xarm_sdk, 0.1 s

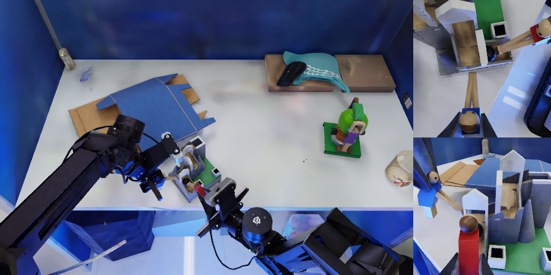R 348 -7 95, 74 66 -14, 66 -75 1, 14. L 386 97 121, 20 -41 -89, -90 -44 0, 14. Camera -6 3 854, 57 -3 -82, -6 -100 0
right.set_servo_cartesian([348.2, -7.1, 94.9, 177.1, -82.0, 44.3])
right.set_gripper_position(133)
left.set_servo_cartesian([385.8, 96.5, 121.5, 179.8, -27.2, -63.5])
left.set_gripper_position(132)

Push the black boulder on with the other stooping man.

right.set_servo_cartesian([355.3, -1.9, 95.2, 177.5, -81.2, 43.9])
right.set_gripper_position(0)
left.set_servo_cartesian([385.9, 96.7, 121.2, 179.8, -27.2, -63.5])
left.set_gripper_position(0)
